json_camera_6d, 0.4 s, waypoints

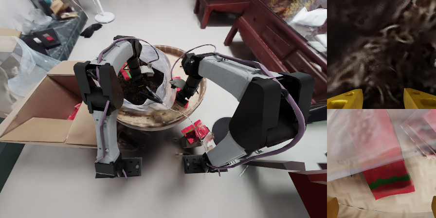R 118 -62 557, -8 41 91, 57 -73 38, 82. L -155 -172 622, -2 39 92, 41 84 -34, 36. Camera 981, 2 -42 -91
{"right": {"position": [0.118, -0.062, 0.557], "rotation": [-0.817, -0.549, 0.178, 0.571, -0.729, 0.376], "gripper": 0.082}, "left": {"position": [-0.155, -0.172, 0.622], "rotation": [0.910, -0.375, 0.179, 0.415, 0.843, -0.343], "gripper": 0.036}}

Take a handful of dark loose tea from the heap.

{"right": {"position": [0.116, -0.051, 0.594], "rotation": [-0.798, -0.578, 0.171, 0.597, -0.719, 0.356], "gripper": 0.080}, "left": {"position": [-0.154, -0.163, 0.645], "rotation": [0.910, -0.374, 0.182, 0.415, 0.840, -0.349], "gripper": 0.035}}
